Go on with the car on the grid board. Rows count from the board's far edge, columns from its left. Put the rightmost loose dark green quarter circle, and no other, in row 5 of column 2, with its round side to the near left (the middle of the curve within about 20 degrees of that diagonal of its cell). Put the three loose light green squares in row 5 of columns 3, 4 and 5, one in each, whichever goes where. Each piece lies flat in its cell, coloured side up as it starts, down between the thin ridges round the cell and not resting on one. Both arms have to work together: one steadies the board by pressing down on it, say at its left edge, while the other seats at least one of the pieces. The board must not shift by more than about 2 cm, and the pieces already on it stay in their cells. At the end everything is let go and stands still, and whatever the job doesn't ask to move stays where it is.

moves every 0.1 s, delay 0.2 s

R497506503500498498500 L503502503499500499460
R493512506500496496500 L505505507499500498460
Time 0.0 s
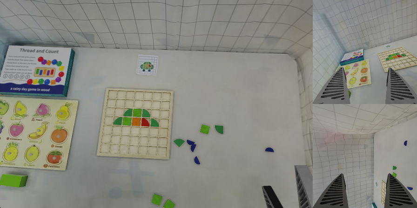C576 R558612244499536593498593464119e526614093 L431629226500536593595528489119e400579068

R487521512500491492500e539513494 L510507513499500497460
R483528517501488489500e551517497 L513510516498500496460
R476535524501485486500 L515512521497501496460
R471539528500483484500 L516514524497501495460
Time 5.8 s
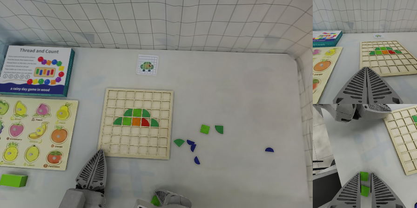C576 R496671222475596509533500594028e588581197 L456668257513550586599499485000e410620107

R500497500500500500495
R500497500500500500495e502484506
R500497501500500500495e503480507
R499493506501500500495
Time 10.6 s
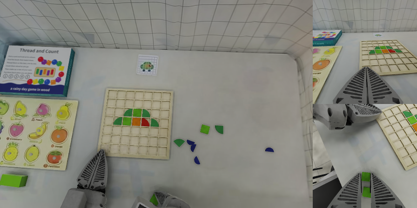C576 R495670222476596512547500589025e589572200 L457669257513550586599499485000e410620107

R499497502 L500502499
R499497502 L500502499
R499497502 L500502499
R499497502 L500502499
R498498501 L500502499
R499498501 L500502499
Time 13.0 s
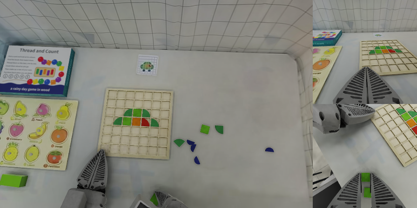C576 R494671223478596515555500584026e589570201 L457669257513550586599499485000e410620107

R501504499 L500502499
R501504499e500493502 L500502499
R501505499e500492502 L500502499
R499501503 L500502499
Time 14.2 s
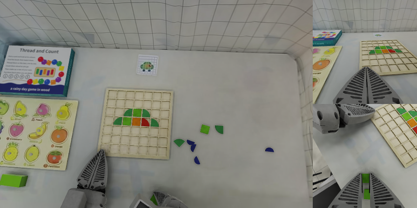C576 R494672223478596515555500584019e589568201 L457669257513550586599499485000e410620107

R501501499500500499508 L500502499
R501501499 L500502499
R501502499 L500502499
R501502499 L500502499
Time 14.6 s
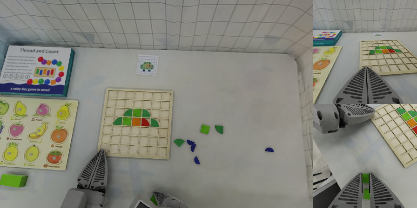C576 R494672223478596515555500583019e589567202 L457669257513550586599499485000e410620107

R501501499 L500502499
R501501499 L500502499
R501502499 L500502499
R501502499 L500502499
R501501499 L500502499
R501498499 L500502499
R501495499 L500502499
R497489508500497500500 L500502499
R493485517500495500500 L500502499
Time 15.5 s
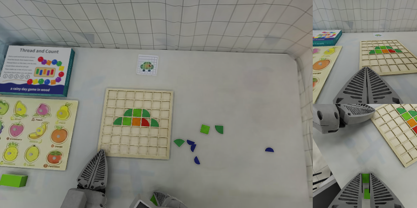C576 R494671223478596515555500583019e588566202 L457669257513550586599499485000e410620107

R484485534501491500500 L500502499
R479488544501487500500 L500502499
R477491547500486500500 L500502499
R477494546500486500500 L500502499
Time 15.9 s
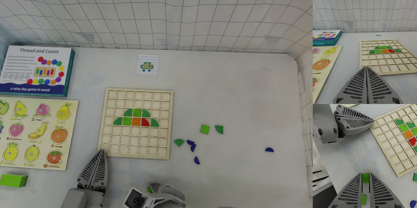C576 R490667232476596512547500588019e583563205 L457669257513550586599499485000e410620107

R476496545500486500500 L500502499
R474496544500486500500 L500502499
R474499545500486500500 L500502499
R472498546501486500500 L500502499
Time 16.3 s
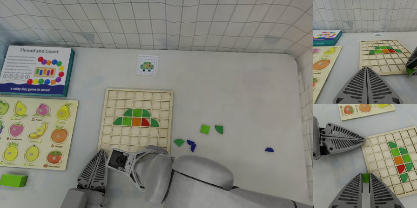C576 R482666251474596507528500596019e569561210 L457669257513550586599499485000e410620107

R474499540501488501500 L500502499
R476501533501490501500 L500502499
R483505520500493501500 L500502499
R487509509499496500500 L500502499
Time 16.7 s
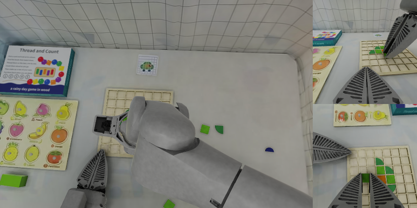C576 R474666269474596503510500599019e552560212 L457669257513550586599499485000e410620107

R493510502 L500502499
R495509498 L500502499
R498507497 L500502499
R499505497 L500502499
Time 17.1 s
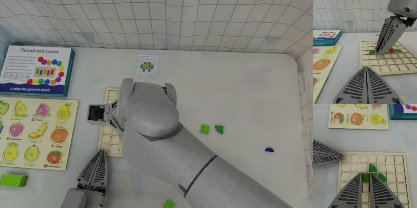C576 R470668274474596502505500600019e542564210 L457669257513550586599499485000e410620107

R499504497 L500502499
R499503498 L500502499
R499503498 L500502499
R499503498 L500502499
R499503497 L500502499
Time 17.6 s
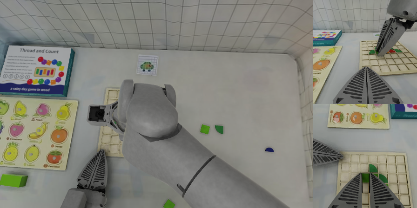C576 R470669274474596502505500600019e542565210 L457669257513550586599499485000e410620107

R499501498 L500502499
L500502499
L500502499
L500502499
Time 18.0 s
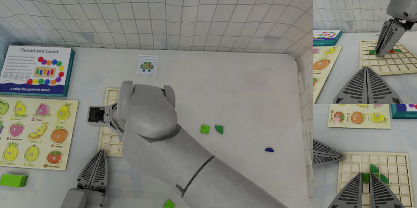C576 R470670273474596501505500600019e542565210 L457669257513550586599499485000e410620107

L500502499
L500502499
L500502499
L500502499
R501501499500500501490 L500502499
R502502498 L500502499
R502501499 L500502499
L500502499
R501500500500500500514 L500502499
R501500500500500500506 L500502499
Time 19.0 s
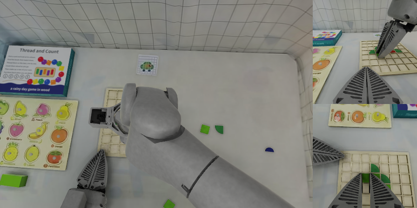C576 R471670272473596501505500600019e544565210 L457669257513550586599499485000e410620107

L500502499
L500502499
L500502499
L500502499
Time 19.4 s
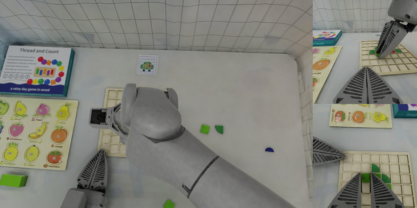C576 R470670272473596501505500600024e544565210 L457669257513550586599499485000e410620107

R501500501501500499492 L500502499
R501500501501500499492 L500502499
R501499501500500500486 L500502499
R501498502500500500491 L500502499
R501498503 L500502499
R501498501 L500502499
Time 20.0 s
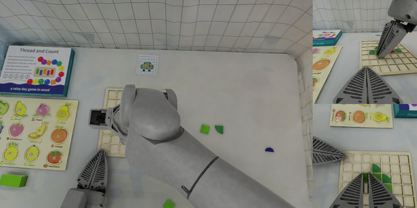C576 R470670272473596501505500600007e544565211 L457669257513550586599499485000e410620107

L500502499
R500499502 L500502499
R500499503 L500502499
R500501502 L500502499
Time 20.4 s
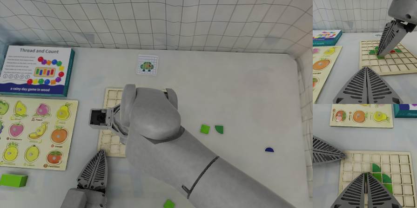C576 R471670272473596501504500600004e544565211 L457669257513550586599499485000e410620107

L500502499
R500502499 L500502499
R500502499 L500502499
R500502499 L500502499
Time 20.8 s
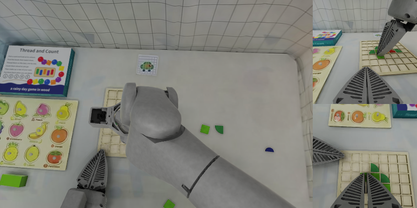C576 R471670272473596501505500600004e544565210 L457669257513550586599499485000e410620107

R500502499 L500502499
R500502499 L500502499
L500502499
L500502499
L500502499
L500502499
L500502499
L500502499
L500502499
L500502499
L500502499
R500497500 L500502499
R500495500 L500502499
R511490500500502500500 L500502499
R522486502501503500500 L500502499
R539485506501505500524 L500502499
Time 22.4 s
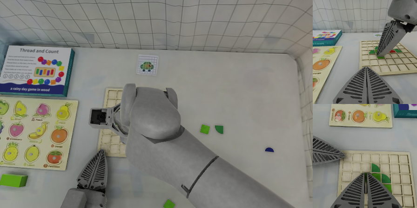C576 R471670271473596501504501600004e546564211 L457669257513550586599499485000e410620107

R549485506501507501524 L500502499
R556488508501508500513 L500502499
R559491507500508500500 L500502499
R557493506500508500500e547495490 L500502499
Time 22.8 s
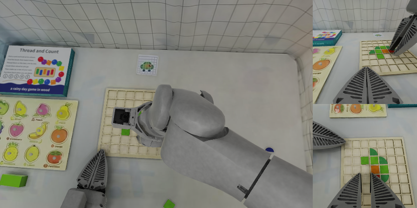C576 R487667271473596503511500599026e561559212 L457669257513550586599499485000e410620107

R557494506501508500500e545497488 L500502499
R557497505501508501500 L500502499
R558498505501508500500 L500502499
R550497507501507500500 L500502499
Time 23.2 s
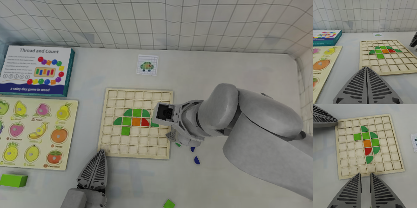C576 R509666272474596505521501598026e578556208 L457669257513550586599499485000e410620107

R542497506501506500500 L500502499
R531498505501504501500 L500502499
R523499504501503501500 L500502499
R513499503 L500502499
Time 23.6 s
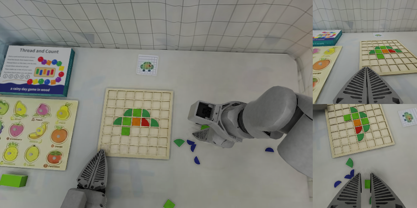C576 R528667273475597507529501596026e590555203 L457669257513550586599499485000e410620107

R506499503 L500502499
R502498503 L500502499
R501498502 L500502499
R501498502 L500502499
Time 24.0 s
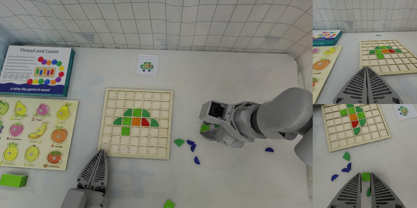C576 R533668274475596508531500595026e593555201 L457669257513550586599499485000e410620107

R501498502 L500502499
R501498502 L500502499
R500498502 L500502499
R500498502 L500502499
R500498502 L500502499
R500498502 L500502499
R500498502 L500502499
L500502499
L500502499
L500502499
L500502499
R499502499 L500502499
R499505499500499500500 L500502499
R499507498 L500502499
R499510496499498500500 L500502499
R500510496 L500502499
